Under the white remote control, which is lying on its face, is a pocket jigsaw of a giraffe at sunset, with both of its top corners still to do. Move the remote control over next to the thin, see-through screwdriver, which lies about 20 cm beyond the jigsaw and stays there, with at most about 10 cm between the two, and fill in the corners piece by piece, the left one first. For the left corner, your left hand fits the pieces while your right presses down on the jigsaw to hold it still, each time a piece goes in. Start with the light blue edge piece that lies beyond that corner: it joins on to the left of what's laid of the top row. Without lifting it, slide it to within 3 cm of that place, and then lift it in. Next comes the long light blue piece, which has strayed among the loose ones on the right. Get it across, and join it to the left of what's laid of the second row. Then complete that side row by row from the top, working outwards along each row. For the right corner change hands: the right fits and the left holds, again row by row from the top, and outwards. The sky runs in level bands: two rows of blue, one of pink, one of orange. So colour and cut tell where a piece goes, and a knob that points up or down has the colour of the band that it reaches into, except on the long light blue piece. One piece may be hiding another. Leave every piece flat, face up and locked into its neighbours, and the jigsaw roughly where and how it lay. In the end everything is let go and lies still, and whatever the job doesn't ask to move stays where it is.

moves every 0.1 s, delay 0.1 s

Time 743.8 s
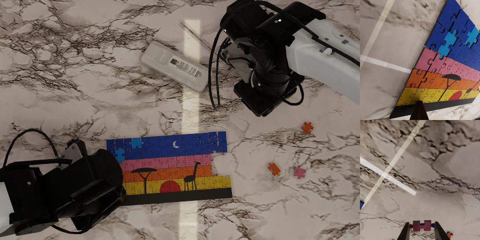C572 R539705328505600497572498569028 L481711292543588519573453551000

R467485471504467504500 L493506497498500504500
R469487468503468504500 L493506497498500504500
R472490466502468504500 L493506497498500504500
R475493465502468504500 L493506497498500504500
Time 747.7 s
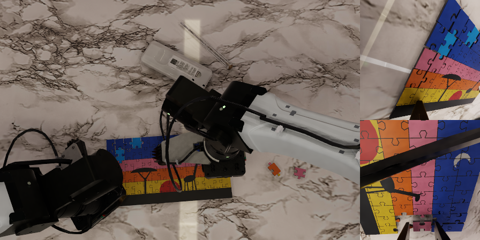C572 R521711306499600502492498600028 L481711292543588519573453551000

R499503501 L493506497498500504500
R499502501 L493506497498500504500
R499501501 L493506497498500504500
L493506497498500504500
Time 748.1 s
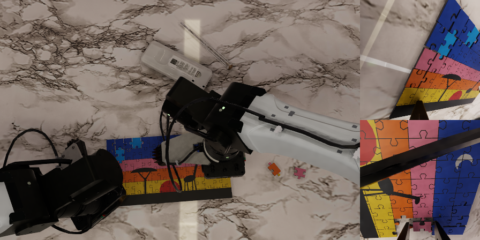C572 R521712306499600502492498600028 L481711292543588519573453551000

L493506497498500504500
L493506497498500504500
L493506497498500504500
L493506497498500504500
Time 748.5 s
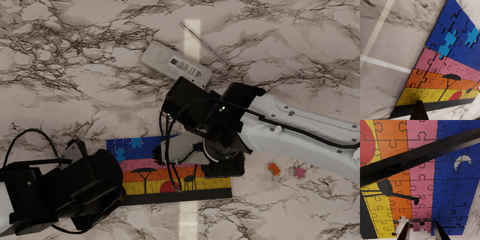C572 R521712306499600502492498600028 L481711292543588519573453551000

L493506497498500504500
L493506497498500504500
L493506497498500504500
L493506497498500504500
L493506497498500504500
L493506497498500504500
L493506497498500504500
R499500500 L493506497498500504500
R497500499 L493506497498500504500
R497500499 L493506497498500504500
R496499499 L493506497498500504500
R496499499 L493506497498500504500
R496499499 L493506497498500504500
R496499499 L493506497498500504500
R496499499 L493506497498500504500
R497499500 L493506497498500504500
R497499500 L493506497498500504500
R497499500 L493506497498500504500
R497499500 L493506497498500504500
R497499500 L493506497498500504500
R497499500 L493506497498500504500
R497499500 L493506497498500504500
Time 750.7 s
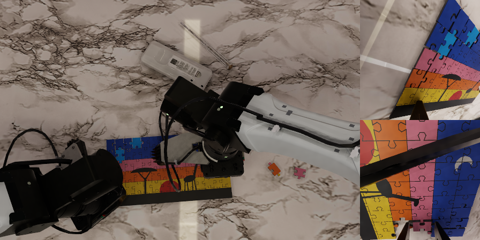C572 R521712306500600501492499600028 L481711292543588519573453551000

R497499500 L493506497498500504500
R498499500 L493506497498500504500
R498499501 L493506497498500504500
R498499501 L493506497498500504500
R498499501 L493506497498500504500
R498499501 L493506497498500504500
R500499500 L493506497498500504500
R502499500 L493506497498500504500
R502497498501500500514 L493506497498500504500
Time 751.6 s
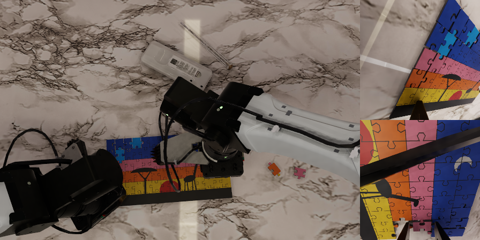C572 R521712306500600502492498600028 L481711292543588519573453551000

R502496497501500500507 L493506497498500504500
R502496497 L493506497498500504500
R503496500 L494506497498500503500
R503485499 L494506498498500503500
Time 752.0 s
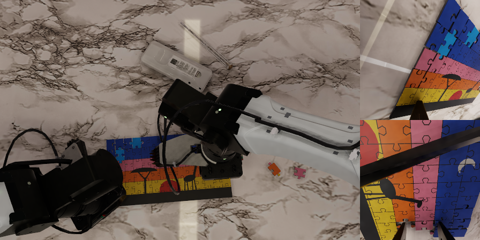C572 R520712305500600502492498600035 L481711292543588519573453551000

R503474499 L495505498498500503500
R504465499 L494506497498500503500
R505458499 L494506497498500503500
R508462497 L494506498498500503500
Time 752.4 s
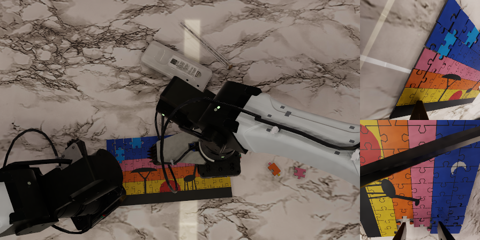C572 R519709306499600502492497600035 L481711292543588519573453551000

R510467496 L493506497498500503500
R510478496 L493506497498500504500
R509487497 L493506497498500504500
R507491498 L494506497498500503500
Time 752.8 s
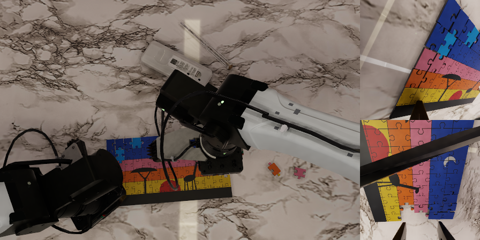C572 R520705306499600502492498600035 L481711292543588519573453551000

R506494498 L494506498498500503500
R507497498 L494506498498500503500
R507499498 L494506497498500503500
R507500498 L493506497498500503500
R507500498 L493506497498500503500
R509500497 L493506497498500503500
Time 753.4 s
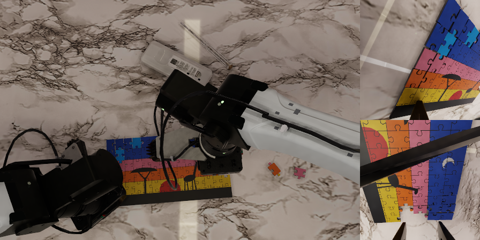C572 R519705306498600503492497600035 L481711292543588519573453551000

R509500496 L493506497498500504500
R510500496 L493506497498500503500
R510500496 L493506497498500503500
R509499496 L494506497498500503500
R506497498 L493506497498500504500
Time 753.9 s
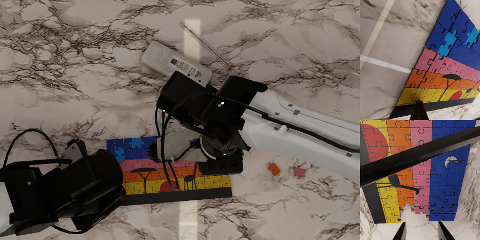C572 R520706305500600502492498600035 L481711292543588519573453551000

R504494500 L493506497498500504500
R502494500 L493506497498500503500
R502495500 L494506498498500503500
R502498500 L494506498498500503500
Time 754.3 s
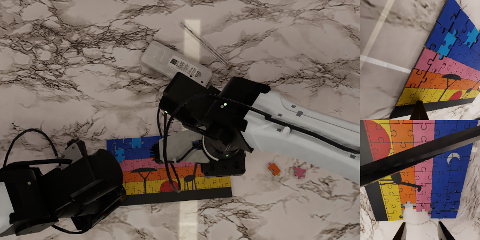C572 R520704305499600503492497600035 L481711292543588519573453551000

R503501499 L494506497498500503500
R503502499 L493506497498500503500
R502501499 L493506497498500503500
L493506497498500503500
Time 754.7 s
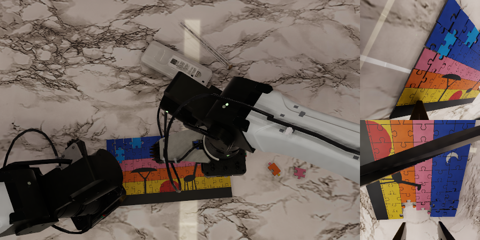C572 R521704305499600503492497600035 L481711292543588519573453551000

L493506497498500503500
L493506497498500503500
L493506497498500503500
L493506497498500503500
R499500501499523501500 L493506497498500503500
R499500501499547502500 L493506497498500503500
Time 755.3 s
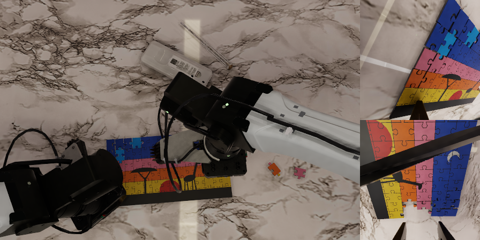C572 R521704305499600502495498600035 L481711292543588519573453551000

R499500501499567503495 L493506497498500503500
R499500501499578503495 L493506497498500503500
R500494504499565502495 L493506497498500503500
R502488507499549501495 L493506497498500503500
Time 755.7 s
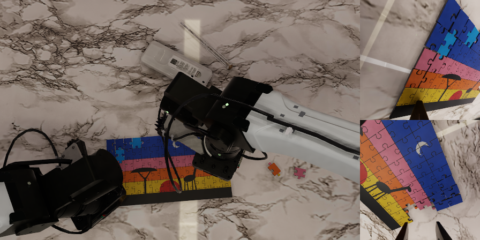C572 R521704305499600502554498584030 L481711292543588519573453551000

R503488513499537501495 L493506497498500504500
R503488521500533502495 L493506497498500503500
R505490528500532503495 L493506497498500503500
R508494530500532502495 L494506497498500503500
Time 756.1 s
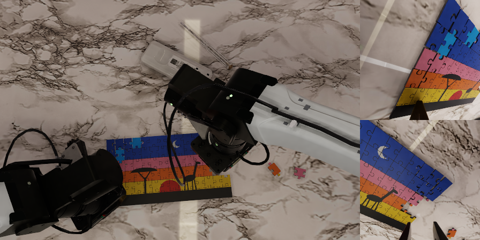C572 R523702309501600501579499561023 L481711292543588519573453551000

R508503527500529502495 L493506497498500503500
R505510523500525501495 L493506497498500503500
R502516518499521501495 L493506497498500503500
R500516513499515501495 L493506497498500503500
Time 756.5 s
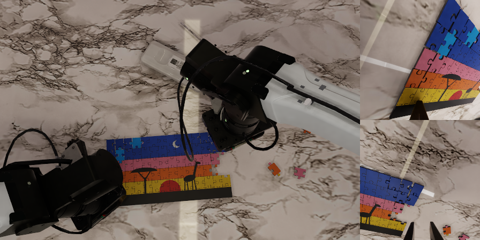C572 R527702315501600500592499539016 L481711292543588519573453551000

R498517512500514501495 L493506497498500503500
R497516511500513502495 L493506497498500503500
R498518510500514501495 L493506497498500503500
R499520509500514501500 L493506497498500504500
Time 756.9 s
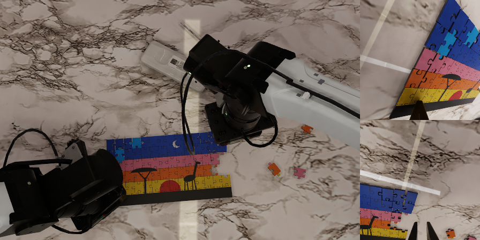C572 R527704317500600500596500527008 L481711292543588519573453551000

R500520508499512500500 L494506497498500503500
R500520506499513500500 L493506497498500503500
R499520506499514500500 L494506497498500503500
R499518505499512500500 L493506497498500504500
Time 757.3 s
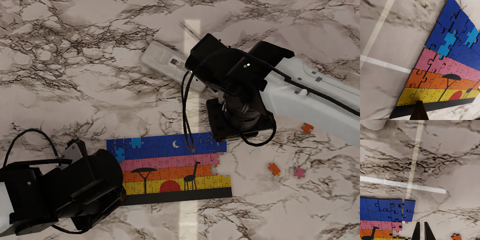C572 R528706318500600500599500516005 L481711292543588519573453551000

R499516504499508500500 L493506497498500504500
R500514503499504500500 L493506497498500503500
R500513503 L494506498498500503500
R500513503 L494506498498500503500
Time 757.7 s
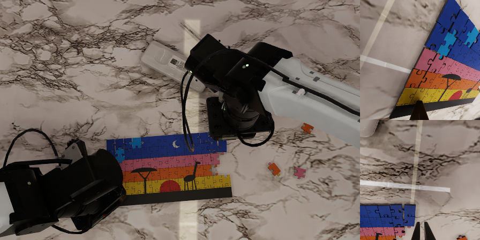C572 R528707318499600500599501510005 L481711292543588519573453551000

R500512504 L494506497498500503500
R500511503 L493506497498500503500
R500507502 L493506497498500503500
R500502501 L493506497498500503500
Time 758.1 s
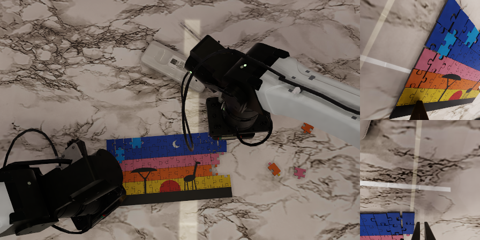C572 R528710319500600499600500509005 L481711292543588519573453551000

L493506497498500503500
L493506497498500503500
L493506497498500503500
L493506497498500503500
L493506497498500503500
R500501500 L493506497498500503500
R500503500 L493506497498500504500
R500504500 L493506497498500503500
R500505500 L493506497498500503500
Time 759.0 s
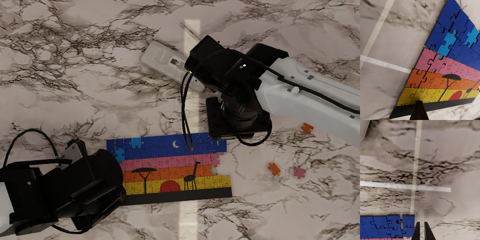C572 R528711319499600499600501509005 L481711292543588519573453551000

R500506500 L494506497498500503500
R500506500 L493506497498500503500
R501506500 L493506497498500504500
R501505500 L493506497498500503500
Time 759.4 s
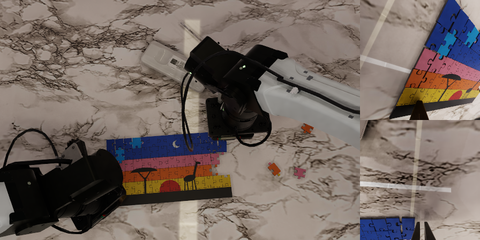C572 R528712319499600499600501509005 L481711292543588519573453551000

R500504500 L493506497498500503500
R500503500 L494506497498500503500
R500503500 L493506497498500503500
R500502500 L493506497498500503500
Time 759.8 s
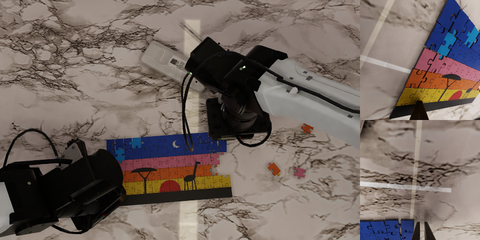C572 R528712319499600500600501509005 L481711292543588519573453551000

L493506497498500503500
L493506497498500503500
L493506497498500504500
L493506497498500503500
L493506497498500503500
L494506497498500503500
L493506497498500504500
L493506497498500503500
L493506497498500503500
R500500500501500500508 L494506497498500503500
R500500500500500500508 L493506497498500504500
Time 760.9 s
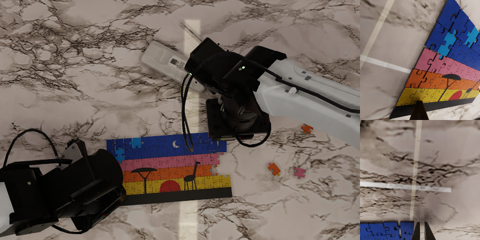C572 R528713319500600499600500509007 L481711292543588519573453551000

R500500500500500500505 L493506497498500503500
L494506497498500503500
L494506497498500503500
L493506497498500504500
L493506497498500504500
L493506497498500503500
L494506498498500503500
L494506498498500503500
L493506497498500503500
L493506497498500503500
L493506497498500504500
L493506497498500504500
L493506497498500503500
L494506498498500503500
L494506498498500503500
L494506497498500503500
L493506497498500504500
R500499500500500500495 L493506497498500504500
R500499500500500500495 L493506497498500503500
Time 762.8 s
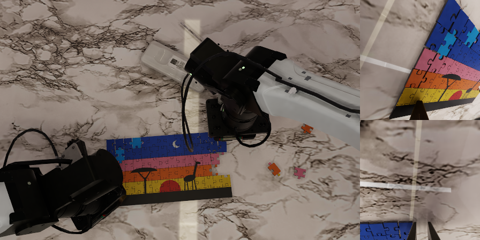C572 R528713319500600499600500509010 L481711292543588519573453551000

R500498500 L494506498498500503500
R500497500 L494506498498500503500
R500492500 L493506497498500503500
R500487500 L493506497498500503500
R499476501 L493506497498500504500
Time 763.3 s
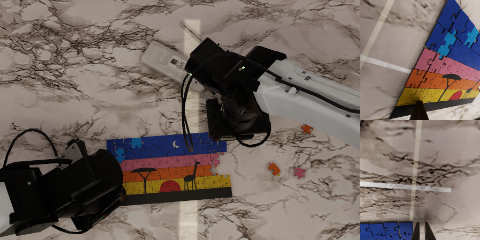C572 R528713319500600499600500509006 L481711292543588519573453551000

R498466502 L493506497498500504500
R496466504502477502500 L493506497498500503500
R496471504503453502500 L494506498498500503500
R498478502503433502500 L494506497498500503500
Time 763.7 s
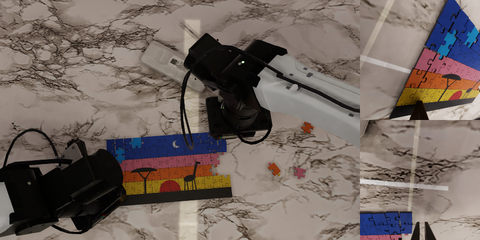C572 R528709319502600497598499522006 L481711292543588519573453551000

R497480503503421502500 L493506497498500503500
R493475506503434503500 L493506497498500503500
R489469508504450504500 L493506497498500503500
R483470511504462504500 L493506497498500504500
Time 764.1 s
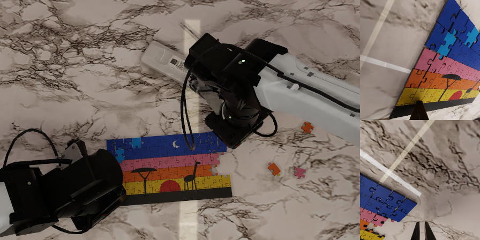C572 R528707318502600497567501574006 L481711292543588519573453551000

R481476512503466503500 L493506497498500504500
R482484509502467502500 L493506497498500504500
R485492505501467500500 L494506498498500503500
R489504500500468499500 L494505498498500503500
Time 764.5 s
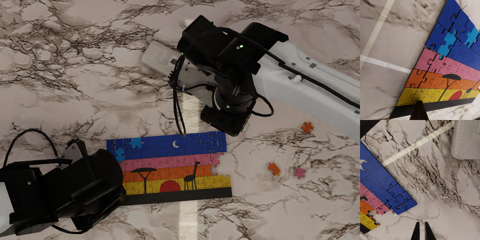C572 R524702322499600500542501591006 L481711292543588519573453551000

R490509498500471499500 L494505498498500503500
R489510498501475501500 L494506497498500503500
R489509499502477501500 L494506497498500503500
R489508500502479502500 L494506497498500503500
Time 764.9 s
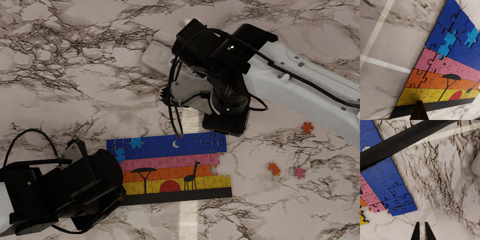C572 R524706322501600498520502598006 L481711292543588519573453551000

R490509499502481502500 L494506497498500503500
R491512498501482501500 L493506497498500503500
R493510497501486501500 L493506497498500504500
R494511497501485500500 L493506497498500504500
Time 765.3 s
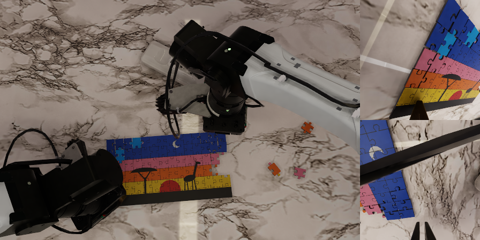C572 R522707322500600499506501600006 L481711292543588519573453551000

R495511496501484500500 L493506497498500503500
R495509497501487500500 L494506498498500503500
R495508496500490500500 L494506498498500503500
R495505497500494500500 L494506497498500503500
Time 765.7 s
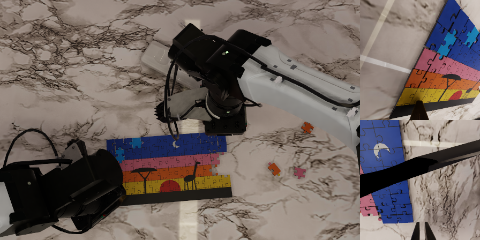C572 R522709322500600499495501600006 L481711292543588519573453551000

R496504497500496500500 L493506497498500504500
R496503497501497501500 L493506497498500504500
R495502497 L493506497498500503500
R496502497 L494506498498500503500
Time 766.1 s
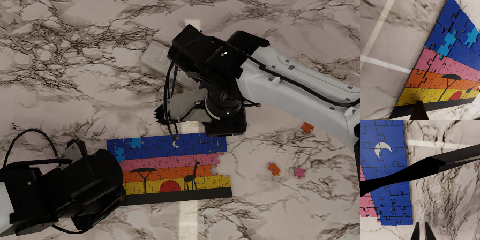C572 R522710322500600499493501600006 L481711292543588519573453551000

R497500498 L494506498498500503500
L493506497498500503500
L493506497498500504500
L493506497498500503500
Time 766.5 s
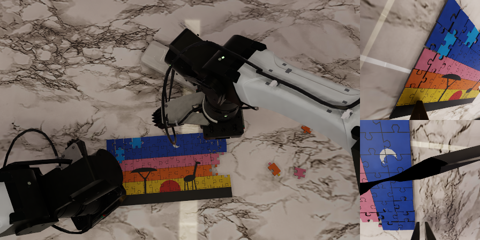C572 R521711321499600499491501600006 L481711292543588519573453551000

L493506497498500503500
L494506497498500503500
L493506497498500504500
R500498500 L493506497498500504500
R500498500 L493506497498500503500
R500498500 L494506497498500503500
R500498501 L494506497498500503500
R500498501 L493506497498500503500
R500500501 L493506497498500504500
R500502502 L493506497498500504500
R500503502 L493506497498500503500
R501504502 L494506498498500503500
R501504501 L494506497498500503500
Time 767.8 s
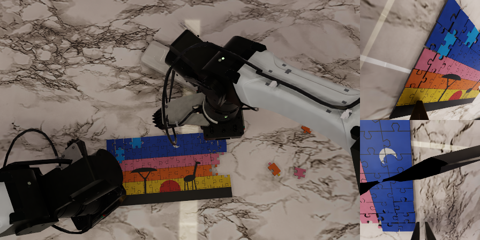C572 R521711321499600500491500600006 L481711292543588519573453551000

R501504501 L493506497498500503500
R500503502 L493506497498500503500
R500502502 L493506497498500504500
R500502502 L493506497498500504500
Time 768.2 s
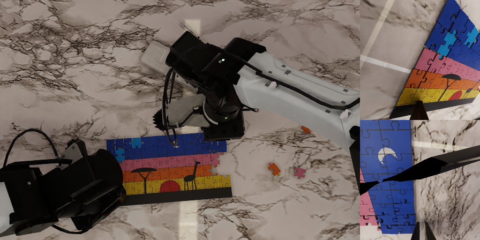C572 R521712321499600500491500600006 L481711292543588519573453551000

R500502502 L493506497498500504500
R501502501 L494506497498500503500
R501502501 L494505498498500503500
R501502501 L494505498498500503500
R501502501 L494506497498500503500
L494506497498500503500
L494506497498500503500
L494506497498500503500
L493506497498500503500
L493506497498500504500
L493506497498500504500
L493506497498500503500
L494506497498500503500
R500501500499500499505 L494506498498500503500
R500502500499500499505 L493506497498500503500
L493506497498500504500
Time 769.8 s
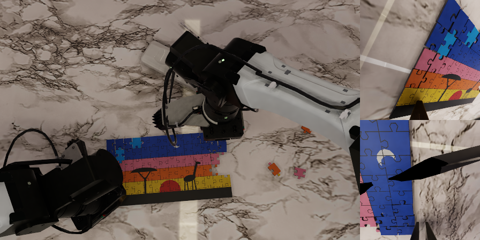C572 R521713321499600499491500600010 L481711292543588519573453551000

L493506497498500504500
R499498500 L493506497498500503500
R499498500 L494506497498500503500
R499498501 L494506498498500503500
R499498501 L493506497498500503500
R498498501 L493506497498500504500
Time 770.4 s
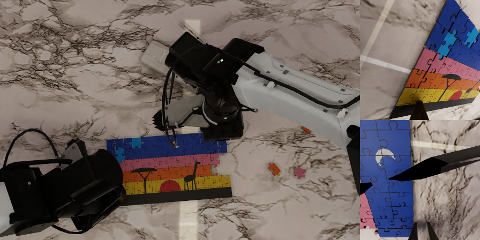C572 R521713321500600499491501600010 L481711292543588519573453551000

R498498501 L493506497498500504500
R498498501 L493506497498500503500
R499498501 L494506497498500503500
L494506498498500503500
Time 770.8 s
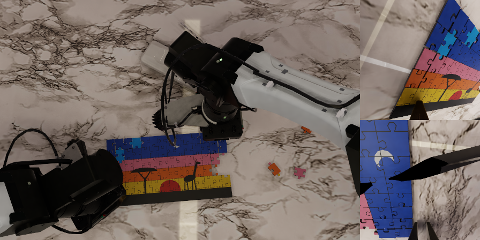C572 R521713321500600499491501600010 L481711292543588519572453551000

L493506497498500503500
L493506497498500504500
L493506497498500504500
L493506497498500503500
L494506497498500503500
L494506497498500503500
L493506497498500503500
L493506497498500504500
L493506497498500504500
R500498500 L493506497498500503500
R500497500 L494506498498500503500
R500492500 L494506498498500503500
R500487500 L493506497498500503500
R500477500 L493506497498500504500
R501469499 L493506497498500504500
R511468493500501500500 L493506497498500503500
R521470487500503500500 L494506497498500503500
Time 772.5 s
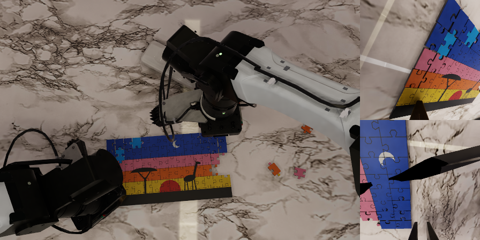C572 R520708322499600499491501600010 L481711292543588519572453551000

R534477479500505500500 L494506497498500503500
R544488473499506499500 L493506497498500503500
R547498472498507499500 L493506497498500504500
R544502475499508500506 L493506497498500504500
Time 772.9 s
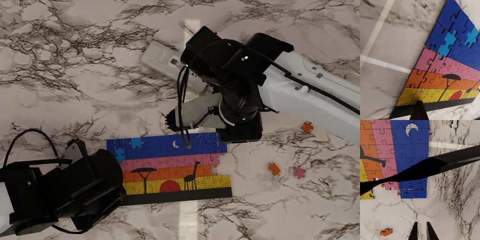C572 R531701315501600498494502600010 L481711292543588519572453551000

R540502478500508501506 L493506497498500504500
R538501479501508502500 L494506497498500503500
R538501478501508502505 L494505498498500503500
R539503476500509502505 L494505498498500503500
